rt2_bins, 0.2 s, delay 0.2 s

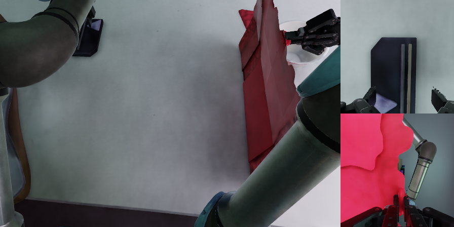R 515 -243 345, -8 98 -17, -3 17 98, 9. L 779 418 71, 0 0 -100, -5 100 0, 87. Camera 0 -6 867, 48 5 -88, 9 -100 0

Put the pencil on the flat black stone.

0 128 128 128 128 128 128 255 69 143 180 99 141 128 1
